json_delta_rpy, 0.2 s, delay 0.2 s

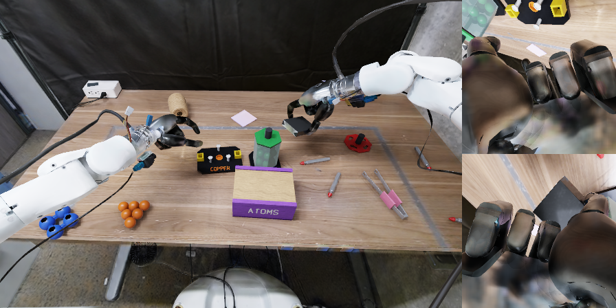R 623 -193 132, -2 8 -100, -85 -52 -3, 64, tips -29 -125 243, -28 -206 243, -3 -138 146, 20 -138 142, 36 -148 131. L 547 130 146, 15 -77 -62, 95 28 -11, 42, tips -31 142 231, -33 194 231, -6 148 137, 11 154 130, 27 162 117. Camera 30 23 631, 68 1 -73, 1 -100 -1

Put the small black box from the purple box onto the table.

{"right": {"position": {"x": 16.3, "y": -11.4, "z": -23.0}, "rotation": {"roll": -4.2, "pitch": -1.7, "yaw": -1.8}, "grip": 0.54}, "left": {"position": {"x": -10.2, "y": -7.6, "z": -2.2}, "rotation": {"roll": 4.9, "pitch": -0.3, "yaw": -1.8}, "grip": 0.43}}
